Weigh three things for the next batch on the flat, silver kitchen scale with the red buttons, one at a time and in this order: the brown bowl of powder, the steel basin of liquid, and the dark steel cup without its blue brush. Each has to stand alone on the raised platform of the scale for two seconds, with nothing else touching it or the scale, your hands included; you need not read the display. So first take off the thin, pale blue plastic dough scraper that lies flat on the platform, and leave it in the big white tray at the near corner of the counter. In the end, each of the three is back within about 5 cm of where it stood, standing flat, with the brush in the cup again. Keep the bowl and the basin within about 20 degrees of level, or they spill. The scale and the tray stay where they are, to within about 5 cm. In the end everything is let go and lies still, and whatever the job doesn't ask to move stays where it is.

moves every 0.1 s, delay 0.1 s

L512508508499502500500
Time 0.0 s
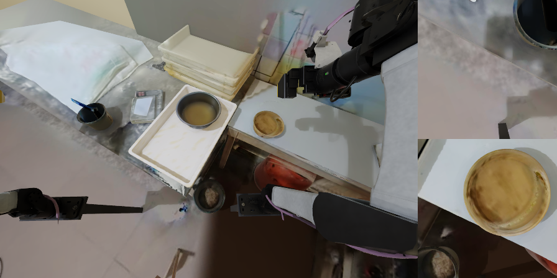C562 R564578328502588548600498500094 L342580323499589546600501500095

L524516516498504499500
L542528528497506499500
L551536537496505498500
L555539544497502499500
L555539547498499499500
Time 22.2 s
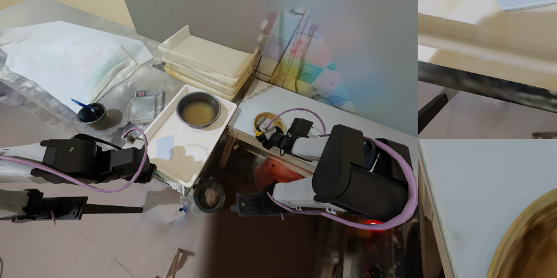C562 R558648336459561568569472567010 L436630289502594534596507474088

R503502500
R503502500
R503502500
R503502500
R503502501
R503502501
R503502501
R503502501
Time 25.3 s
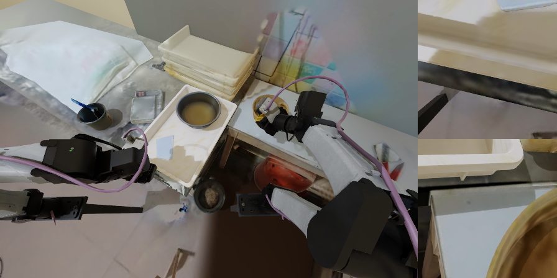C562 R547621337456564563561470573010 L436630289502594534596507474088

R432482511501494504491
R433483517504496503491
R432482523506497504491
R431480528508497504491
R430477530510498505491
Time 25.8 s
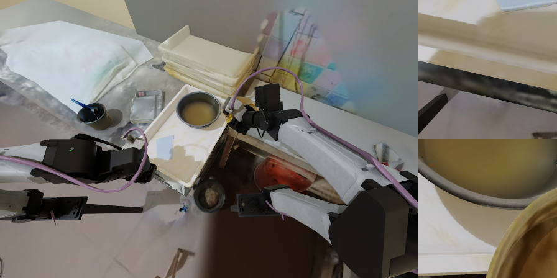C562 R517622335448570548547477585010 L436630289502594534596507474088

R428475530511497506491
R426474529511497507491
R424474529510496508491
R422475528510496509491
R421475527509495509491
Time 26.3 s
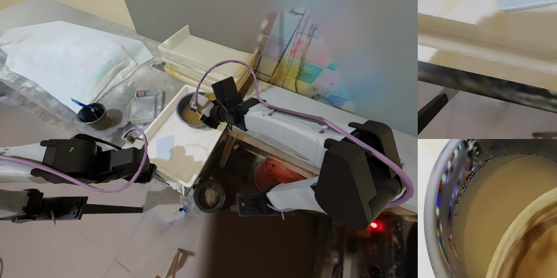C562 R489623340445571544538475589010 L436630289502594534596507474088

R420476524508495509491
R419476523508494509491
R419477521507494509491
R419479519506493508491
R420482517505493507491
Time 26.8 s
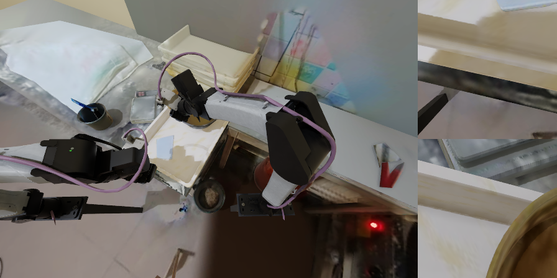C562 R459621347439569540529473592010 L436630289502594534596507474088

R421485515504492507491
R423487513503492506491
R424490512502492506491
R424491511502491505491
R439506507501491505491
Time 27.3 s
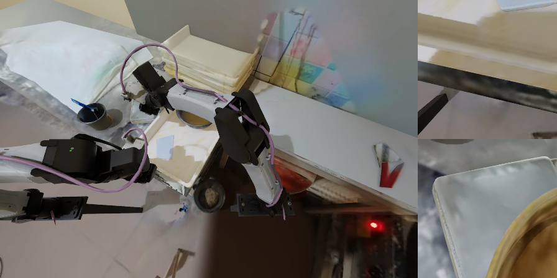C562 R429620353434566535520471593010 L436630289502594534596507474088

R454520503500491504491
R476536499499492502491
R485541500500492503491
R489530501502493505491
R488518503504494508491
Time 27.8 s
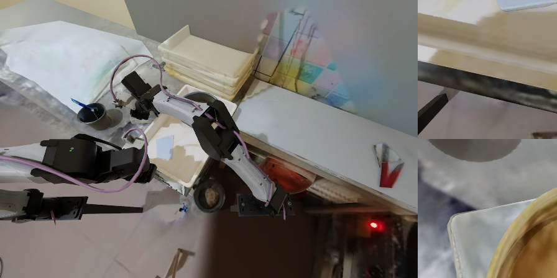C562 R417634353434570527512474596010 L436630289502594534596507474088

R484508505505495510491
R487511504504496509491
R489515503502497507491
R491520502501497506491
R493519501500497504491
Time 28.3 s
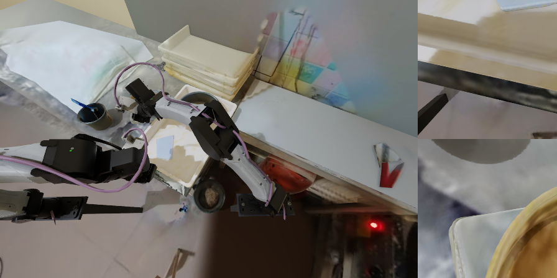C562 R415637353430565528511471595010 L436630289502594534596507474088

R494518500500497503491
R495518499499497502491
R496518499499497501491
R496518499499497501491
R496518499499498501491
R496518499
R497518499
R497518500
R497518500
R497518500
R497518500
R497518500
R497518500
R497518500
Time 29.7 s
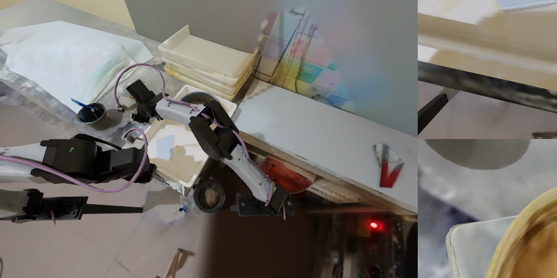C562 R414637354428563529512470595010 L436630289502594534596507474088

R498518499
R500518497498498499491
R502518496497498498491
R503518496497499497491
R503518496496499497491
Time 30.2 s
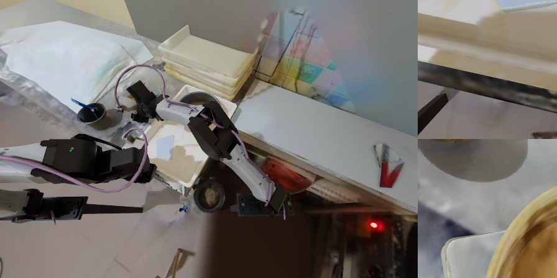C562 R413637354426560529511468594010 L436630289502594534596507474088

R504518496496499497491
R504518496496499497535
R504518496496499497535
R504517496496499497525
R503510497497500498500
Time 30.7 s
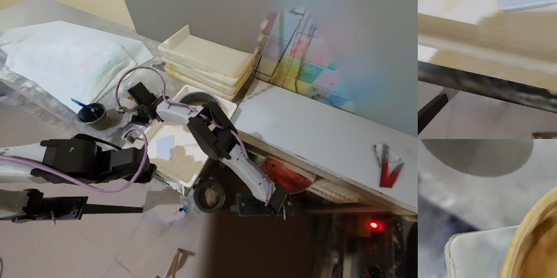C562 R413639354426561529511469594043 L436630289502594534596507474088

R504510497497500498500
R503510497497500498500
R510502495497500498500
R517494492496500497500
R528481488496500497500
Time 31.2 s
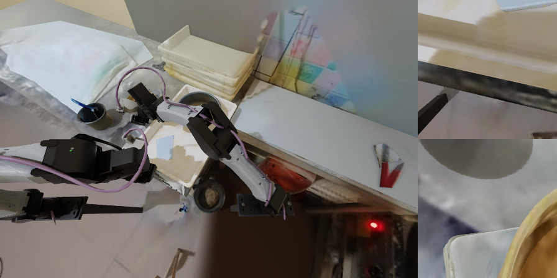C562 R413639354425560529510467594043 L436630289502594534596507474088

R537468485495500496500
R538461487496501497500
R532453490
R518455494
R508459497501500504500
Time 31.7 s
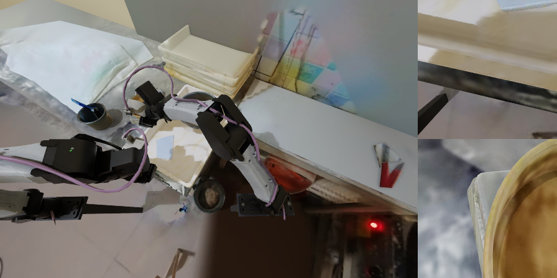C562 R424637349430566526509472596043 L436630289502594534596507474088

R502464499502500505500
R502468499502500504500
R502467500502500505500
R501466500502500505500
R501466501502500505500
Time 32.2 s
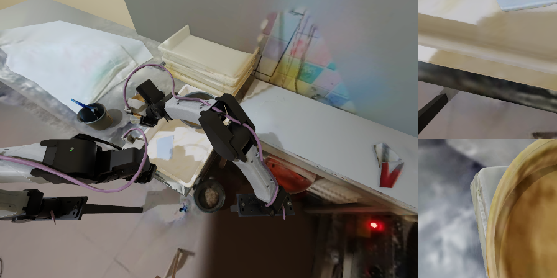C562 R425636348430567525509473596043 L436630289502594534596507474088

R500465501503500505500
R501465501503500505500
R500464501503500505500
R501465501503500505500
R501464501503500505500
R500465501503500505500
R500465501503500505500
R500465501503500505500
R500465501503500505500
R500464501503500505500
R500466501503500505500
R500472502502500505500
R500481502501500503500
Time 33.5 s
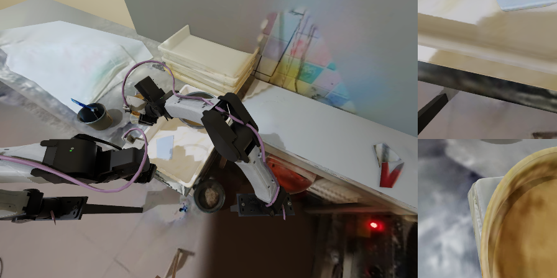C562 R425631348429565526509472596043 L436630289502594534596507474088

R500487502
R500487502
R499486502
R499486502
R499486502501500503500
R495496499501500503500
R491507496502500503500
R485516498502501503500
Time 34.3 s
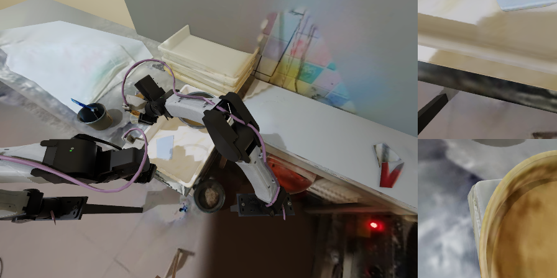C562 R426631348428565526509472596043 L436630289502594534596507474088

R480523502
R475528506
R474535507
R481525506
R488513505
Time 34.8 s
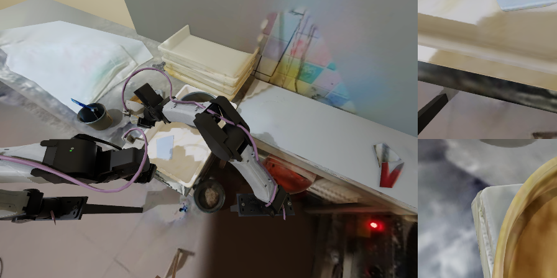C562 R420638349427563526509471595043 L436630289502594534596507474088

R494511502499502500460
R495511502499502499460
R496513500498501499478
R496517496497500498491
R496517496497500498491
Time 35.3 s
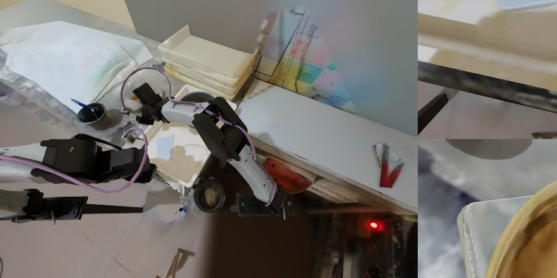C562 R419637351426561529511469594009 L436630289502594534596507474088

R496517496497500498491
R497493496497501498491
R497470497497502498491
R506449496498504499491
R513429498501506501491
R535428499503509503491
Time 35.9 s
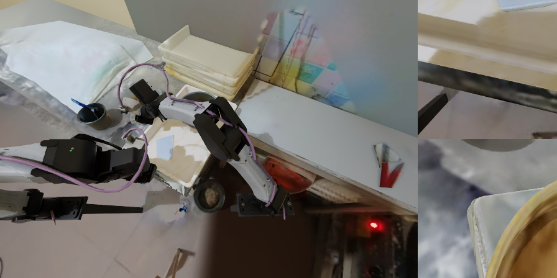C562 R420636349430567525510474596009 L436630289502594534596507474088

R553424501506512505491
R570438499506513505491
R573452506507514506491
R571464511508514507491
R567469511509513508491
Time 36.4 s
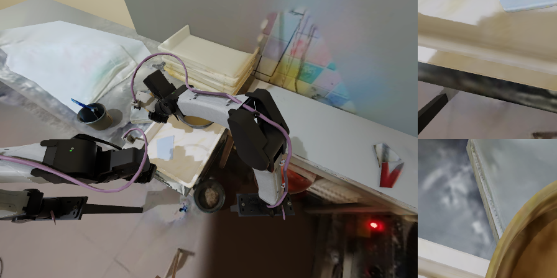C562 R444624344437571531520477595009 L436630289502594534596507474088

R564466509510511509491
R563462509512510510491
R564463508511510509491
R564465507511509508491
R563467506511508507491
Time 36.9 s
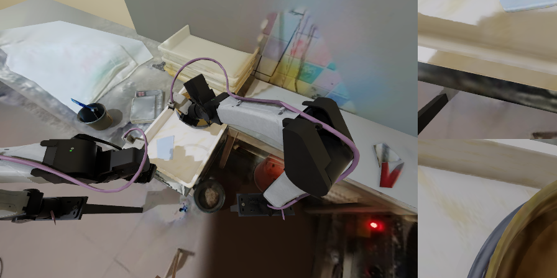C562 R475624342443571540536478591009 L436630289502594534596507474088

R563470504511507507491
R564473503511506506491
R565477501510506505491
R565479500510505503491
R565481498509504502491
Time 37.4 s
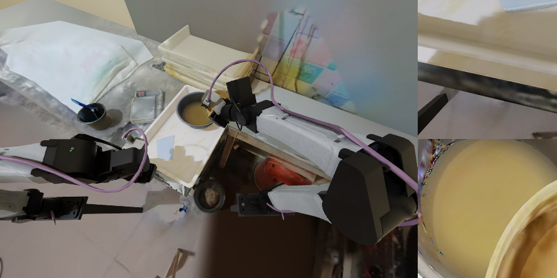C562 R505621342447568551550477583009 L436630289502594534596507474088

R565483496508504502491
R564485495508503501491
R564488493507502501491
R563489492507501500491
R559496492506501500491
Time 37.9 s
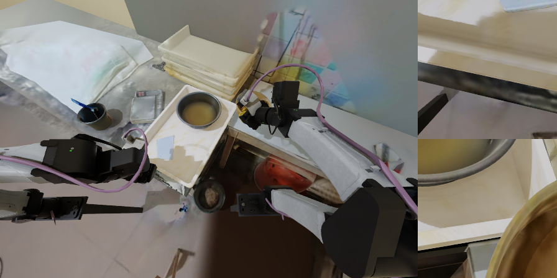C562 R536619341455566560563476574009 L436630289502594534596507474088

R555501492507501500491
R538514494507498500491
R525526496506497500491
R509536499506496499491
R501537504508496499491
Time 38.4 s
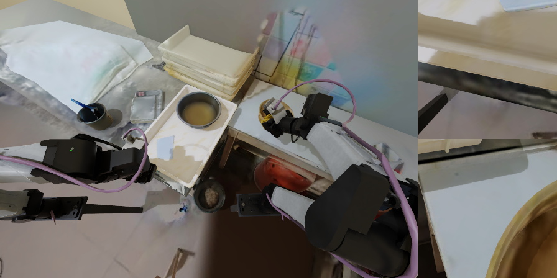C562 R557628336461567562570479568009 L436630289502594534596507474088

R500533509511497498491
R502531514512499497491
R503520516513499497491
R504511517513500497491
R505503517513500497491
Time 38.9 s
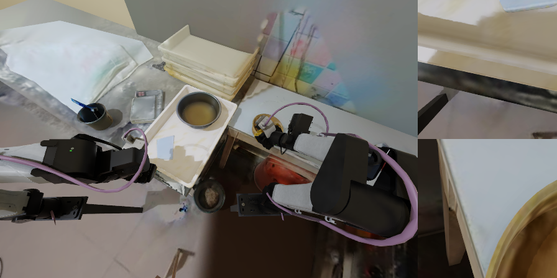C562 R556647334459568561570480569009 L436630289502594534596507474088

R503506512509500498491
R501509508506500499491
R499512504503500501491
R498512500
R497512495
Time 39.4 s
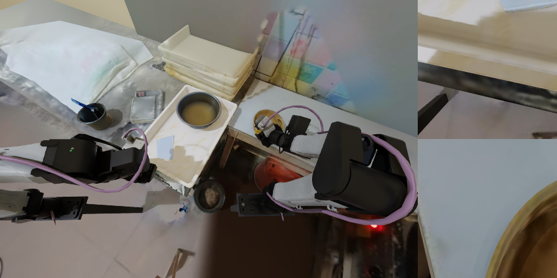C562 R558648339462562569568468566010 L436630289502594534596507474088

R500500500500500500491
R500500500
hold
hold
R500501499499500500535 L509494511500509498495
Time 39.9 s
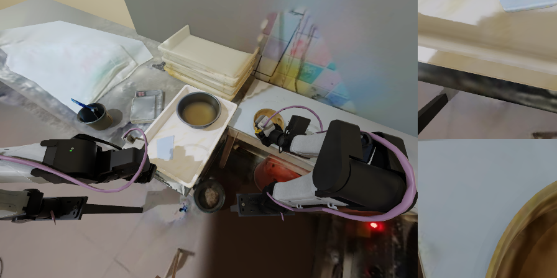C562 R558648340462561570568468565009 L436630289502594534596507474088

R500500499499500500535 L519488521499518496495
R500487499499500500526 L530484531501529494492
R500473500 L536484538503535492492
R503449497 L539490537506541492492
R505434494 L542493536507544492492
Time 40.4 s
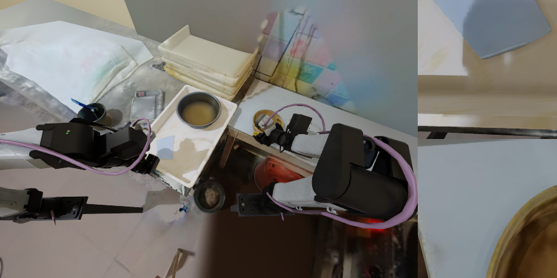C562 R558644340462561569568468566044 L443626298514593533588504452077

R506431485 L545495536509545491492
R505436477495500502500 L547494537511545489492
R501451474493499504500 L547493536515545488492
R498462474492498505500 L547492535518544487492
R494481479493497505500 L548492535521543486492
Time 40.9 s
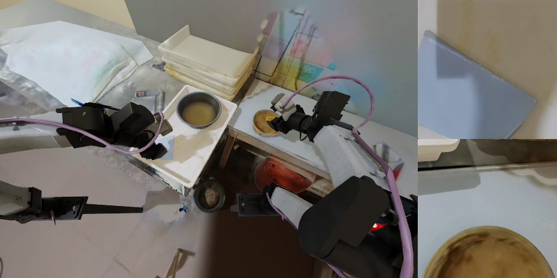C562 R563615338466558574568462562044 L455627312535589529555505417062

R494493484494498504500 L548492536523543486492
R493499489496498503500 L548494536524542486492
R495497493 L547495536526541485495
R497495496 L546496535527539485500
R498493498 L544496533528537485500
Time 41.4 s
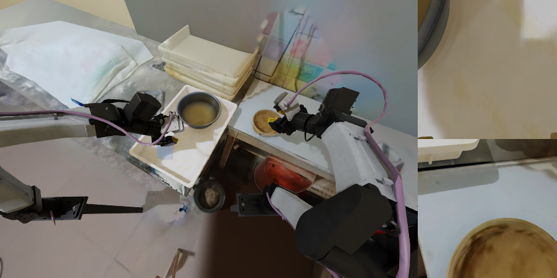C562 R562614334463562569569469565044 L467632325556578526513523403051

R498493498 L535490523522527486500
R498493499 L525485513515518488500
R498493499 L518479505509511490500
R498492499 L514480503506507491500
R498493499 L511483503504505492500
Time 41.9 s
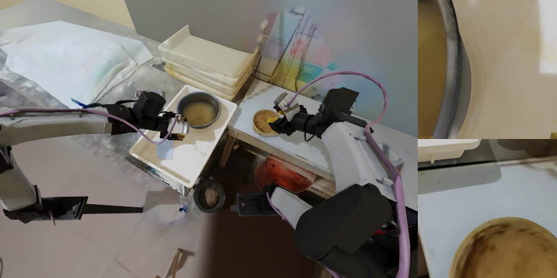C562 R562614334463563568569469566044 L474635331567570524491539408051

R499493499 L510485503503504493500
R499493499 L509486503502503493500
R498493499 L508486503502503493500
R498493499 L508486503502503493500
R498492499 L508486503502503493500
R499493499 L508487502501503494500
R499493499 L508487502501503494500
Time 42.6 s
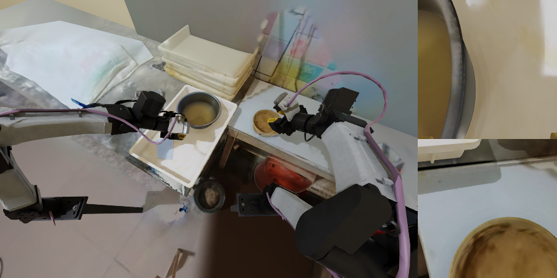C562 R562614334463563568569469566044 L475634331569569524490541409051

R498493499 L507488503501502494500
R498493499 L506489503501502495500
R498493499 L505490503501501495500
R499493499 L505491503501501496500
R499493499 L504491503501501496500
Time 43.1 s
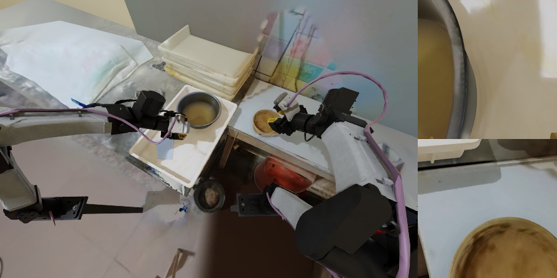C562 R562614334462562568569469566044 L476633331570568523490541409051

R499493499 L504491504501501496500
R499493499 L504491503501501496500
R499493499 L504491503501501496500
R499493500 L504491503501501496500
R499493500 L504491503501501496500
R499494500 L504491503501501496500
R499494500 L504492503501501496500
R499494500 L503493503501501497500
R500494500 L502494502
R499494500 L502496501
R500494500 L501497500
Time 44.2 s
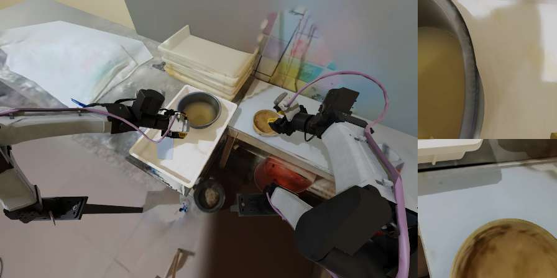C562 R562614334462562569569469566044 L477631332572566522490542410051

R500494500 L501497500
R500495500 L501497500
R500495500 L501498500
R500495500 L501498500
R500495500 L510503507
R500495500 L520509514
R500495500 L527519516
R500495500 L525532511
R500496500 L522538506498500503500
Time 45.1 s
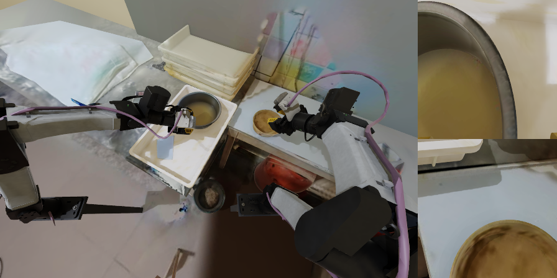C562 R562613334462562569569469566044 L484632336574563524491544411051

R500498500 L523536504498500502500
L516522503
L510512499
L505504496500499501460
L504502496500499500460
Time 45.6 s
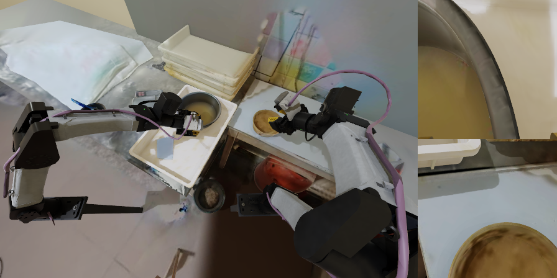C562 R561612334462561569568468566044 L489642340573565523490542410042

L504502496500499500467
L503503497500498501487
L502503498500499501490
L501503498500499501490
L502503498500499501490
